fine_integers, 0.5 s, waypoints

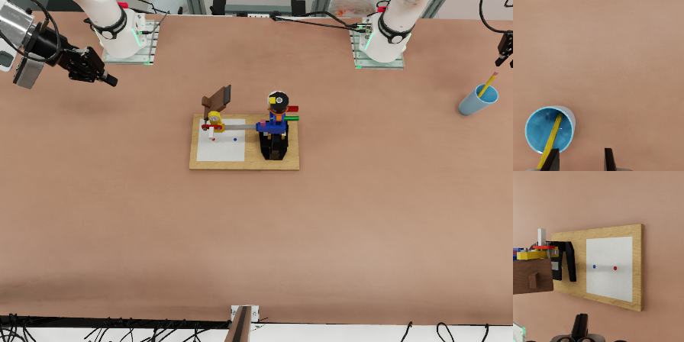R 398 -350 337, 9 67 -73, -1 -74 -68, 0. L 263 758 268, 12 0 -99, -13 -99 -1, 40. Camera 840 27 936, -32 0 -95, -1 100 0
39796,-34979,33720,-23980,523,-1076,0,26316,75830,26830,-31244,1989,-1919,3981

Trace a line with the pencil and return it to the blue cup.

39792,-34988,33711,-23995,528,-1081,0,24122,79977,24394,-31459,1014,-1489,3977
